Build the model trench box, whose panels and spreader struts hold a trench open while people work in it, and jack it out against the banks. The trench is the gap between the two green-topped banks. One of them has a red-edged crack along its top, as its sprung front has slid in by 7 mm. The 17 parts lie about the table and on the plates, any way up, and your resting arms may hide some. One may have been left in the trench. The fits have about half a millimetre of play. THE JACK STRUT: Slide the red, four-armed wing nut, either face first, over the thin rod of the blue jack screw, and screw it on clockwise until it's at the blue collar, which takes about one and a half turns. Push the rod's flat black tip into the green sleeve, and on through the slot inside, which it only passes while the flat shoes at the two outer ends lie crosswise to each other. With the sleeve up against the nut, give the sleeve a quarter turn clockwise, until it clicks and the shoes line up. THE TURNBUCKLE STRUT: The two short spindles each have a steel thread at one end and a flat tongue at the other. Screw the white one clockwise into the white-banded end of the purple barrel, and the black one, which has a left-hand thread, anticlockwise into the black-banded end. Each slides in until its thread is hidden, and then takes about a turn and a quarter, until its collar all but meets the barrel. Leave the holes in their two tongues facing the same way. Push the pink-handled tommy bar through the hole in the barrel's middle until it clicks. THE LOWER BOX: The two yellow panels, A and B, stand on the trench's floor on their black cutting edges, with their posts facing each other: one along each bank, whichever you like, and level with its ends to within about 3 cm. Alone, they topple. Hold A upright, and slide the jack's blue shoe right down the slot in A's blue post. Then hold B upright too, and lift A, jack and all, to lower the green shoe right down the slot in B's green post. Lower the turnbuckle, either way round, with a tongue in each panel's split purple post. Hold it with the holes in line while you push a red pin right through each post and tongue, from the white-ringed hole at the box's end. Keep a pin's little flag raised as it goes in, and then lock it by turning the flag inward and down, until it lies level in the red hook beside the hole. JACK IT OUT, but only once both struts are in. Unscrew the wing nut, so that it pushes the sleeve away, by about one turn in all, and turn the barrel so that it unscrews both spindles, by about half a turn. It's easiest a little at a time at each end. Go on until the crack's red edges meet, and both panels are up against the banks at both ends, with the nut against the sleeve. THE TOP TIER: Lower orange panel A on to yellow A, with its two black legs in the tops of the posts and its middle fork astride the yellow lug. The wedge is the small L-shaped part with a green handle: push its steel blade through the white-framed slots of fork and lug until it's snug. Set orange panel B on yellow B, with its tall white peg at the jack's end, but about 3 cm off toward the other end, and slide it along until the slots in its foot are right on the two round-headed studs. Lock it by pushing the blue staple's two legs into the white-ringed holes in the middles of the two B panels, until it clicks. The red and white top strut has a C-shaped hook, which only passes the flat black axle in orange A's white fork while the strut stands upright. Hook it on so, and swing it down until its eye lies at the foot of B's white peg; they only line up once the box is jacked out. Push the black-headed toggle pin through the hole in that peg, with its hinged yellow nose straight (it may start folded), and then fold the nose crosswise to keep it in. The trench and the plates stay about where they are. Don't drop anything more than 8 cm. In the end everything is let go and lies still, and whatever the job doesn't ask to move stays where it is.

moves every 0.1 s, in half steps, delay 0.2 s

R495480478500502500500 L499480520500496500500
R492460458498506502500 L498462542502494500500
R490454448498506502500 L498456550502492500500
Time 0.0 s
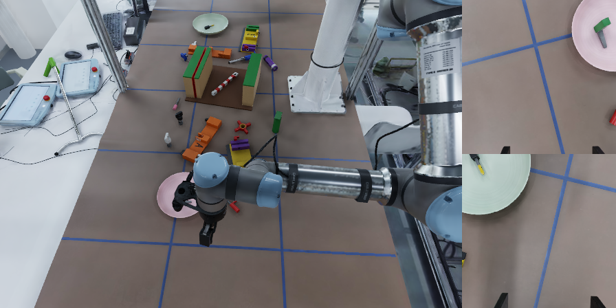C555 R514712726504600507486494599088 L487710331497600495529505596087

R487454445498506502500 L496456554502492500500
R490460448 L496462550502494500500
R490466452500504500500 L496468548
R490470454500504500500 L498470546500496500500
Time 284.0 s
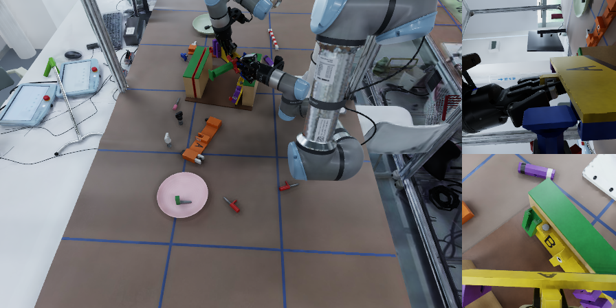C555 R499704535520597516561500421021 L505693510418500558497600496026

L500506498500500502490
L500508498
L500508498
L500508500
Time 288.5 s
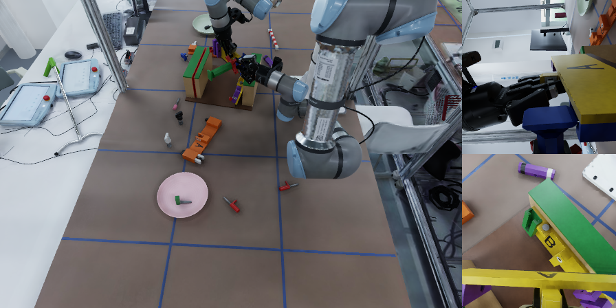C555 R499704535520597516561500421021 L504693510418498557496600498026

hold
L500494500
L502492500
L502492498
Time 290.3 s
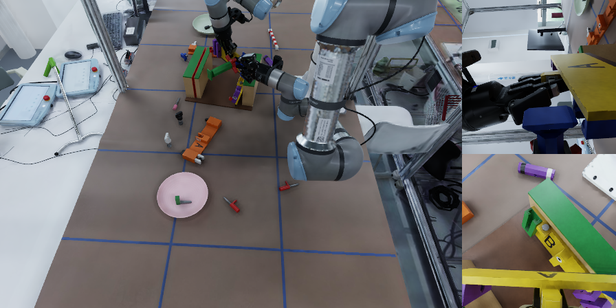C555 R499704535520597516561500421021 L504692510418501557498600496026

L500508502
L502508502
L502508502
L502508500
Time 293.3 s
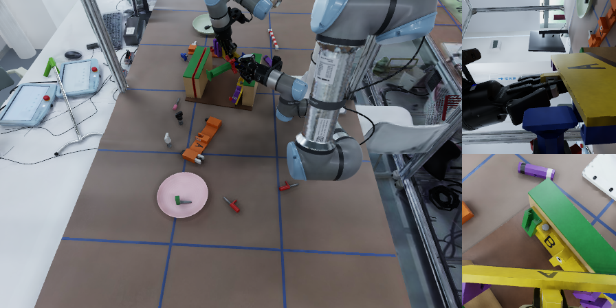C555 R499704535520597516561500421021 L503693510419500558499600498026

L502508502
L502508502
L502508502
L502510502
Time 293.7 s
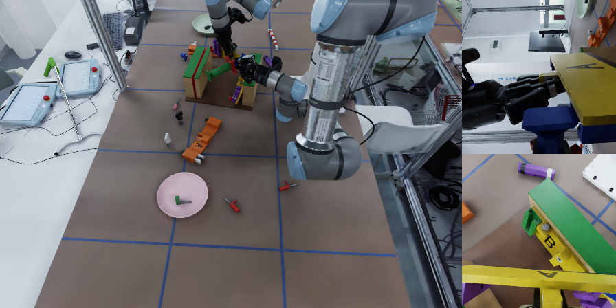C555 R499704535520597516561500421021 L503693510419500558499600499026

L500500500
hold
hold
hold
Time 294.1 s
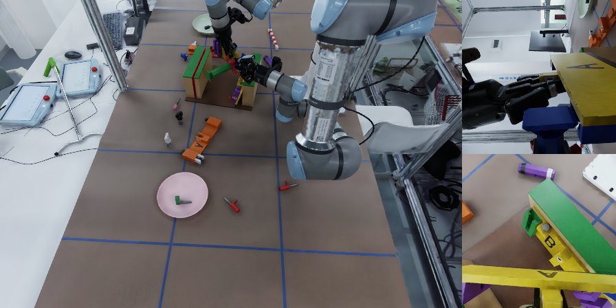C555 R499704535520597516561501421021 L503693510419500558499600499026

hold
hold
hold
L500498500
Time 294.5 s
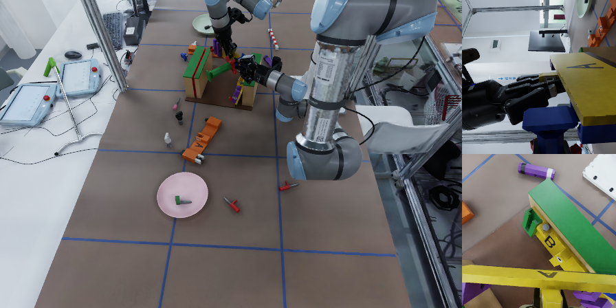C555 R499704535520597516561500421021 L503693510419500558499600498026

L500496500
L502496498502500498490
L502496498
L502498498
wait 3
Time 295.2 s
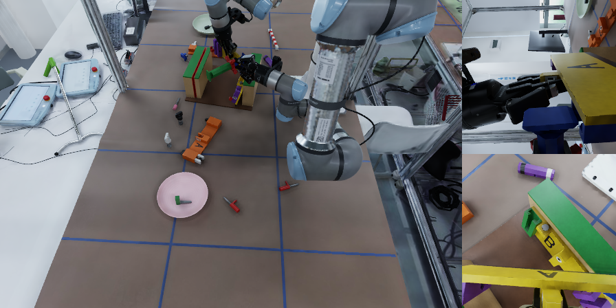C555 R499704535520597516561500421021 L503693510419500558500600499026

hold
L502502500
L502504500
L502504500
L502506500
L500508500
L500508500
L500508500
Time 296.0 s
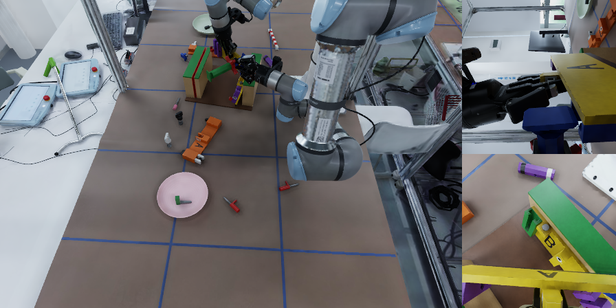C555 R499704535520597516561500421021 L503693510419500558500600499026

L500508502
L500508502
L500508502
L500508500
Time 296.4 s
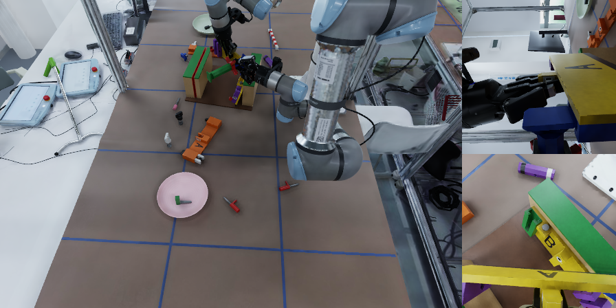C555 R499704535520597516561500421021 L504694510419500558500600499026

L500508500
L500510500
L498510500
L500500500
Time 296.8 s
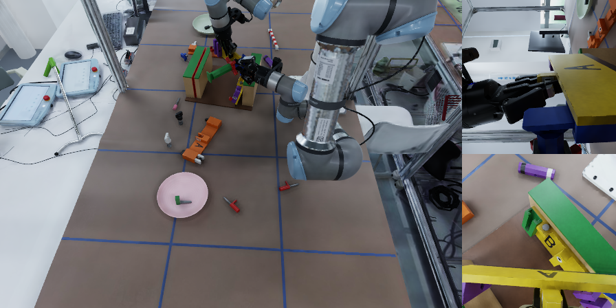C555 R499704535520597516561500421021 L504694510419500558500600500026

L500500500500500500490
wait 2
L500492500
L500484500
L498484500
L496488502
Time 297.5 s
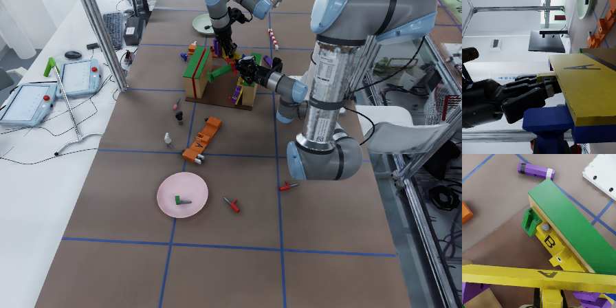C555 R499704535520597516561500421021 L504694510419500558500600500026

L494492502
L492496504498500500490
L492496504
L494498502
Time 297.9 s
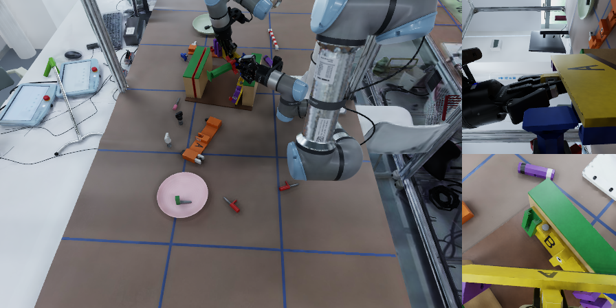C555 R499704535520597516561500421021 L504693510419500558500600500026

L496498502
L496498502
hold
hold
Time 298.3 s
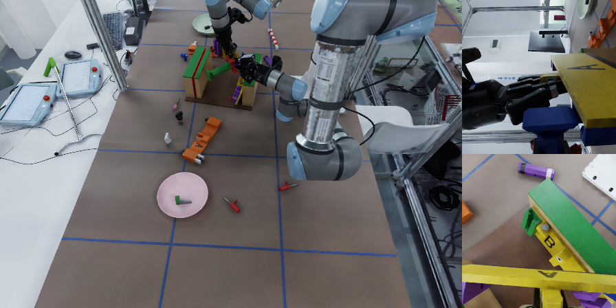C555 R499704535520597516561500421021 L503693510419501558500600499026

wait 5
L500504498
L500506498
L500506498
L502508500
L502508500
L502506500
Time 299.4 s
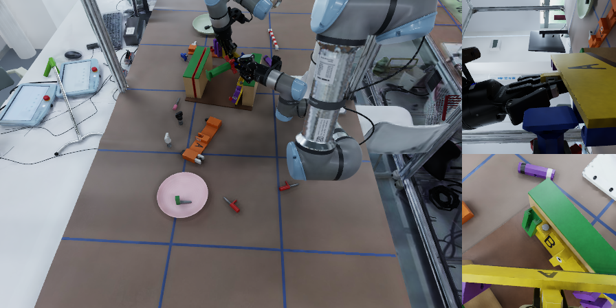C555 R499704535520597516561500421021 L503693510419501558500600499026

L502508500
L502510500498500502490
L502510500
L502512500
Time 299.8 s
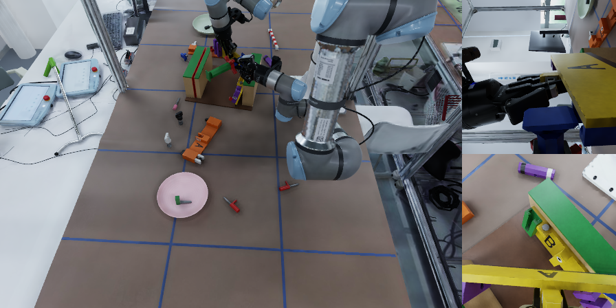C555 R499704535520597516561500421021 L503693510419500558500600500026

L500500500500500500490
hold
L500498500
hold
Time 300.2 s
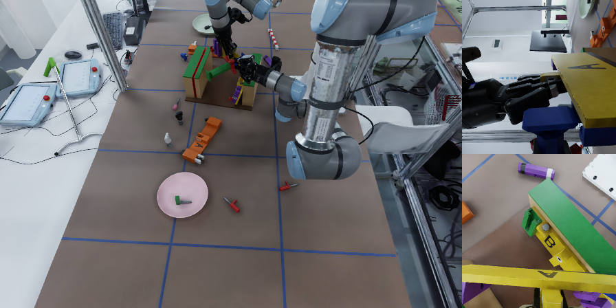C555 R499704535520597516561500421021 L503693510419499558499600500026

hold
hold
hold
hold
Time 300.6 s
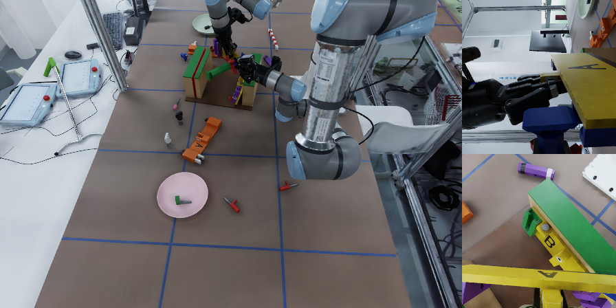C555 R499704535520597516561500421021 L503693510419500558500600500026

L500494498
L500490500
L502490498
L504492498
L506496498
L506498496498498500490
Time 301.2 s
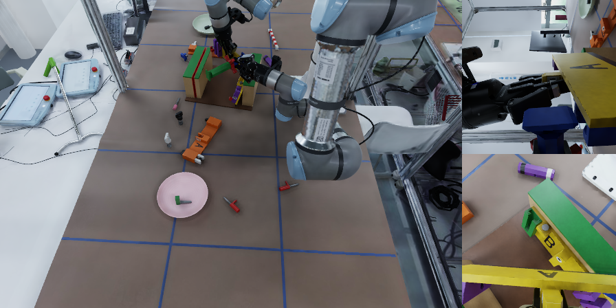C555 R499704535520597516561500421021 L503692510419500558500600500026

L508500496
L508502496
L508502496
L508502496
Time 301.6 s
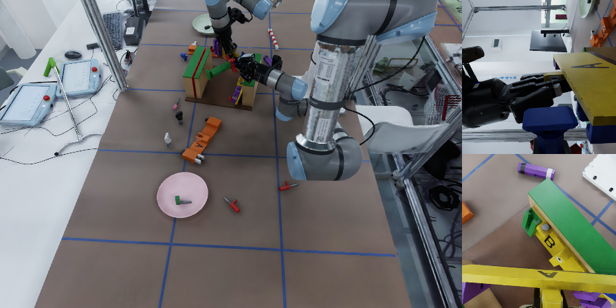C555 R499704535520597516561500421021 L503692510418500558500600500026

L508502498
L506502498
L506502500
L504502500
